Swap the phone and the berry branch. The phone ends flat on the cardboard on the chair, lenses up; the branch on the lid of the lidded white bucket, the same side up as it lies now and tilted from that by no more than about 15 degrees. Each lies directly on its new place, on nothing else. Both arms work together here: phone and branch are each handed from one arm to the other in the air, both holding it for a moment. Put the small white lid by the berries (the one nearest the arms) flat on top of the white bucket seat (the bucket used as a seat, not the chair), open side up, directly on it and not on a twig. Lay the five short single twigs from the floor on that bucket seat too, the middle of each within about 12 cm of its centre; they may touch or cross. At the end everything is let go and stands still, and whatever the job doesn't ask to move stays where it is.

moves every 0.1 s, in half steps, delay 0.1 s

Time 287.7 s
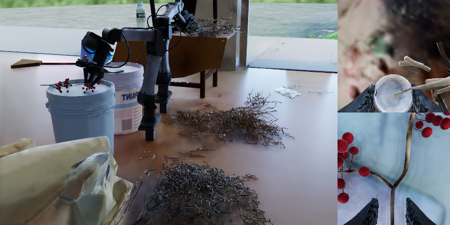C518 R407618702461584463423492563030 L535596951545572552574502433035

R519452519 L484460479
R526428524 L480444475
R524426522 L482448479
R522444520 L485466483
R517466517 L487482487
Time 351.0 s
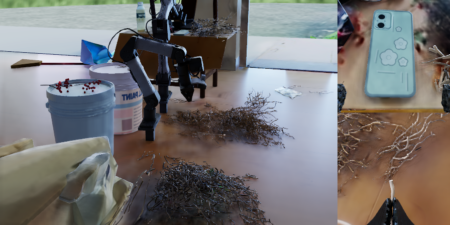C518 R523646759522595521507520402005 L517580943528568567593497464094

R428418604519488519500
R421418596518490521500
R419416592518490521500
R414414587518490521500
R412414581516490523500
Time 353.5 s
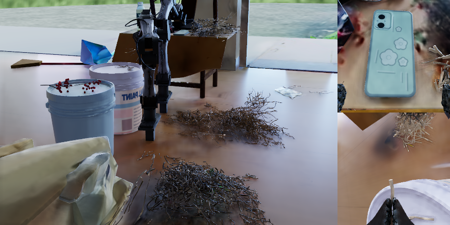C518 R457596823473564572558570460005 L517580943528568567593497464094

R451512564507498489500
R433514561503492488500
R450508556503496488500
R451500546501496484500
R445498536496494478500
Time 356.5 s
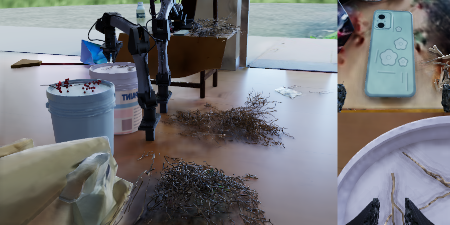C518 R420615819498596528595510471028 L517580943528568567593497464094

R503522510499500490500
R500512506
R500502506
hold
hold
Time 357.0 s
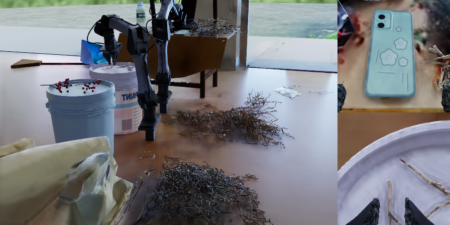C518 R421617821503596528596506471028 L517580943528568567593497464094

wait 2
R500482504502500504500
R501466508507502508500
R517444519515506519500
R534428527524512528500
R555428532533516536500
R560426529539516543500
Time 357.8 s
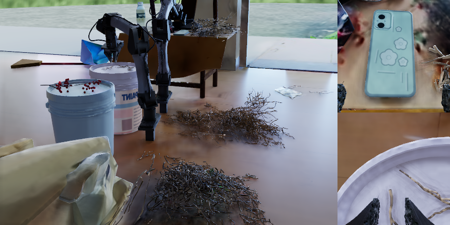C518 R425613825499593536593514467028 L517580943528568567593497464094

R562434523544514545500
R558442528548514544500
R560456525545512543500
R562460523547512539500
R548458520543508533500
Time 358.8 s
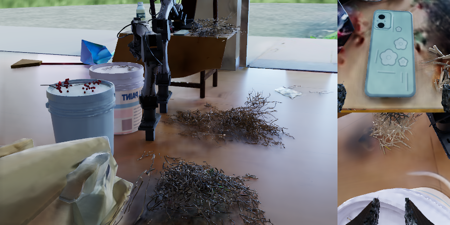C518 R459611825491575566574549455028 L517580943528568567593497464094

R536482477509500513500
R554494466501506512500
R535494465501502510500
R530500452493500511500
R529510440485502513500
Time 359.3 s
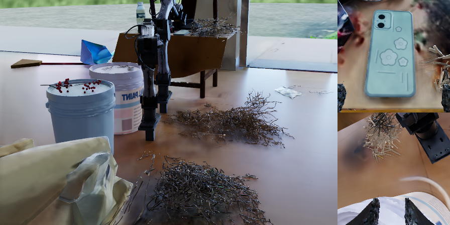C518 R470611821493575566569551449028 L517580943528568567593497464094

R542516427479508514500
R521508440485502513500
R513506437485500515500
R515504431483504517500
R521504428483508517500
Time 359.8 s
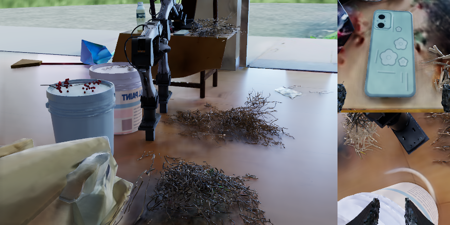C518 R482618810496585553559544432028 L517580943528568567593497464094

R520506424483508517500
R518508422483510517500
R518508424485510517500
R514516427487510517500
R515526431489510517500
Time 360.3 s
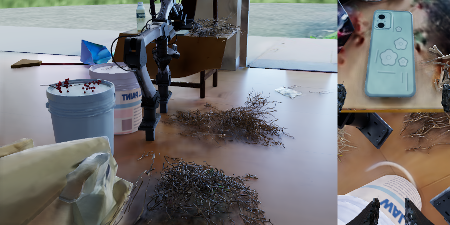C518 R493623796498591540545537419028 L517580943528568567593497464094

R515538433491512515500
R500528450495506512500
R500526454499506510500
R504530454501506508500
R514542445499514508500
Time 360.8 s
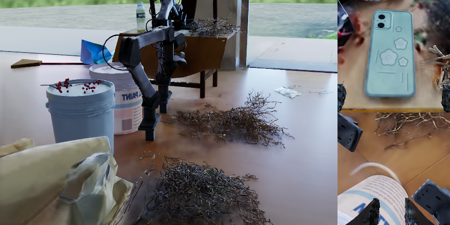C518 R500632785499595532533531411028 L517580943528568567593497464094

R503530462502506506500
R505528463502506502500
R511532461504506498500
R518542450502512498500
R515530465502508496500
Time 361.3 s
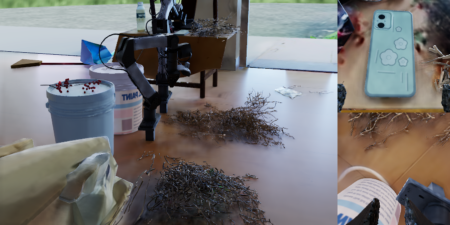C518 R503642774497596528522527406028 L517580943528568567593497464094

R519530464502506494500
R521534456499508492500
R524544442498514494500
R517532459497508492500
R515530457497506492500
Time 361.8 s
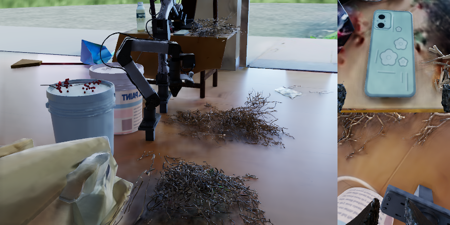C518 R507650764501597524513523404028 L517580943528568567593497464094

R516534451497508492500
R515542435496516494500
R512530453496510496500
R510528451496508496500
R510530443496510494500
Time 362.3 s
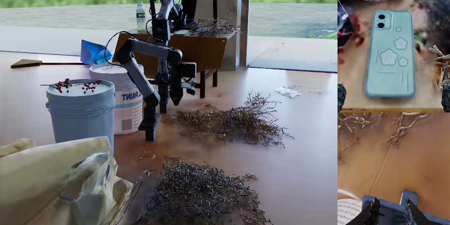C518 R509658752503598519503519402028 L517580943528568567593497464094

R507540429494518496500
R506530447496510496500
R506526447496510494500
R505526439495512492500
R500534426495518492500
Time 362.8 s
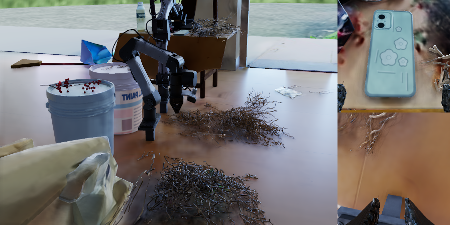C518 R509664740505599515491515402028 L517580943528568567593497464094

R502526444496512494500
R502524444495512492500
R503524436493514488500
R496532424493520488500
R500524442495514490500
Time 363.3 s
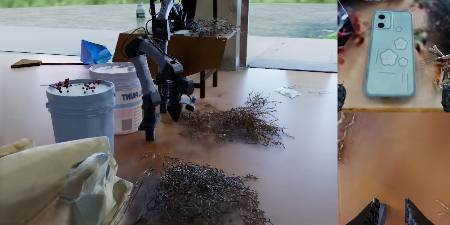C518 R507671726508599510477511403028 L517580943528568567593497464094

R499522440493512488500
R499522434491514487500
R492528422489520485500
R495522440491514487500
R493522438489512485500
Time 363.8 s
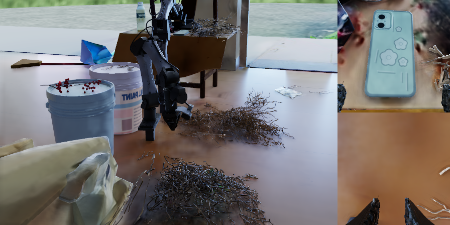C518 R504677713512599503465507407028 L517580943528568567593497464094

R491524433489514485500
R484528427489518485500
R493522440491514485500
R500520450489510483500
R503520460491506483500
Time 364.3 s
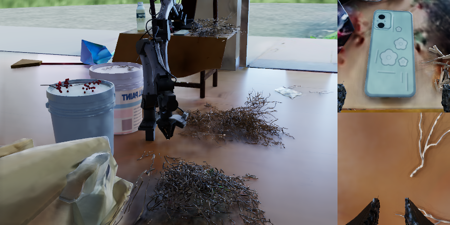C518 R499683702514599495455502411028 L517580943528568567593497464094

R503522466493506485500
R508518469495506484500
R512512473495504484500
R510508477495504484500
R511506481497504484500
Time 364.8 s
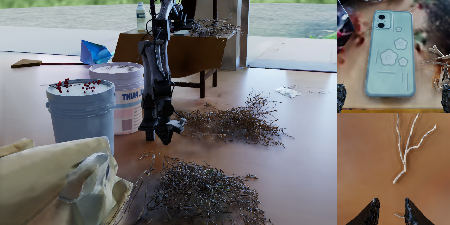C518 R496687696515598491452499412028 L517580943528568567593497464094

R511506485497504484500
R511508487499504486500
R511508487499504486500
R511504491499502486500
R514498495499502486500
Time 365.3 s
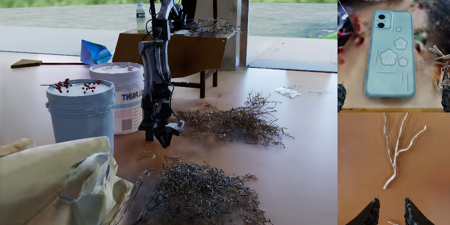C518 R495689693516598488450498414028 L517580943528568567593497464094

R516496499501500486500
R516496501501500486500
R516496501501500486500
R514496501503500488500
R512496501501500490500
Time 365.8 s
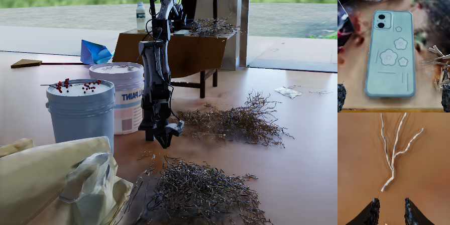C518 R496689693519597488450499414028 L517580943528568567593497464094

R510496501501500492500
R506496500
R504498500
hold
hold
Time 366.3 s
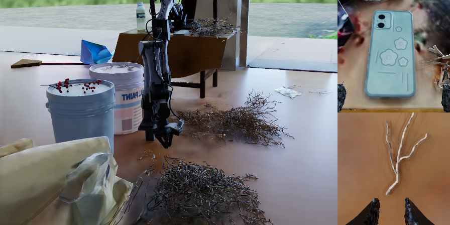C518 R497689693522597489450501414028 L517580943528568567593497464094

hold
R509524489
R521552480
R519548483
R517538485
R511522481492502499500
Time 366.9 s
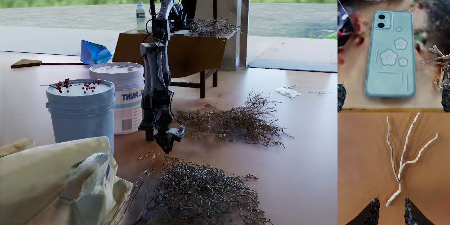C518 R498696692522597491450503413028 L517580943528568567593497464094

R507526487
R504528498
R504522502
R504516502
R504514502
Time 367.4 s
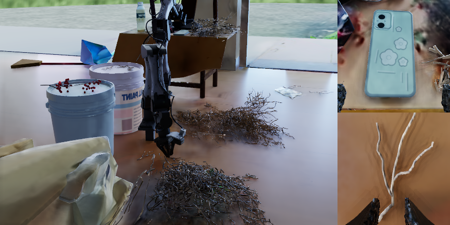C518 R499699690522597488450501413028 L517580943528568567593497464094

R504514504
R502514506
R503514508
R503512508
R503510510
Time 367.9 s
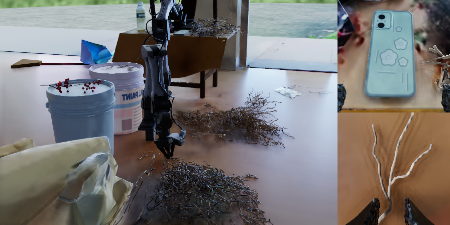C518 R499701690523597487450500413028 L517580943528568567593497464094

R503508510502502502495
R503508510502502502495
R501508508502500502492
R498504504502502502492
R498502500500500502492
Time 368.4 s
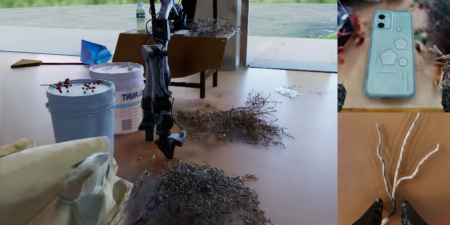C518 R500701691523597488450501414017 L517580943528568567593497464094

R498502502502500502493
R498502502502500502494
R498502502502500502495
R496502502500500502495
R496502502500500502495
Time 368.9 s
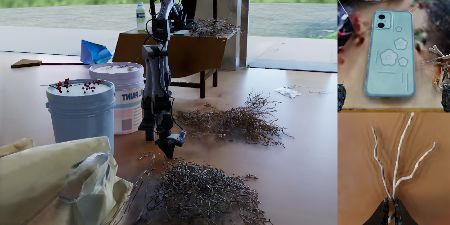C518 R500701691523597488449501414009 L517580943528568567593497464094

R496502502500500502495
R496502502500500502495
R496482502500500502506
R496464502
R498438500
R498414496
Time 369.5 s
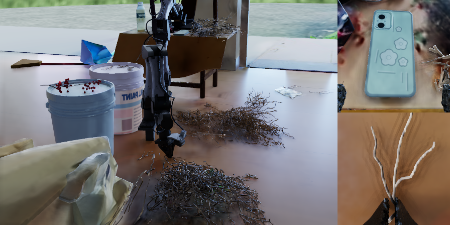C518 R499700692522597489449502414009 L517580943528568567593497464094

R499408492
R501412490
R498440496
R498462500
R498474498
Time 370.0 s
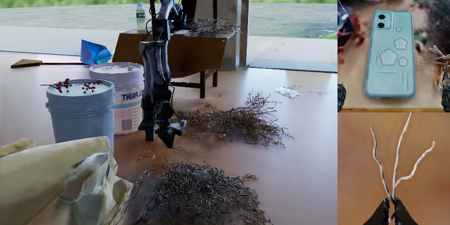C518 R499689692522597489449502414009 L517580943528568567593497464094

R499476492
R501474486
R503474482494498500500
R503476482494498500500
R501482486
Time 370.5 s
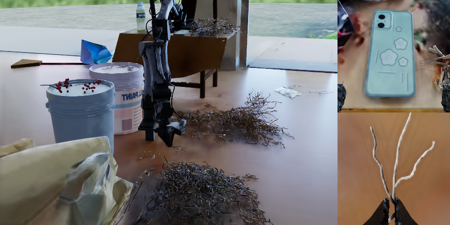C518 R500686691522597488449501414009 L517580943528568567593497464094

R500492496
hold
hold
hold
hold
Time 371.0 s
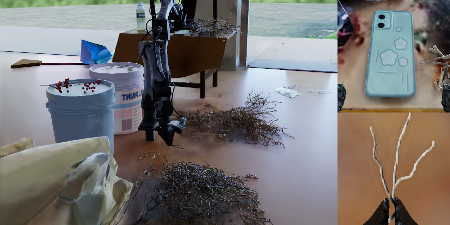C518 R499686691522597489449501414009 L517580943528568567593497464094

hold
R510486523504496502500
R520474549508492505500
R528464572513488507500
R519472565513494507500
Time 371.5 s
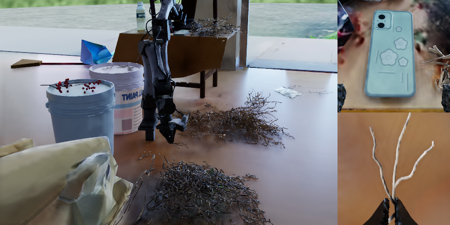C518 R503682695521597490456501410009 L517580943528568567593497464094

R511476571517498509500
R508476578519498511500
R513470587519494511500
R507474570517498511500
R504474572517498511500
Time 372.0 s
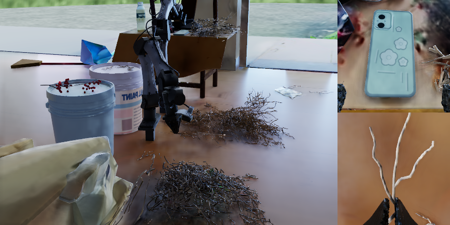C518 R508675709518598499465505406009 L517580943528568567593497464094

R500474578517498513500
R503468590517494511500
R500474572513498511500
R493472571513500511500
R492470577515498511500
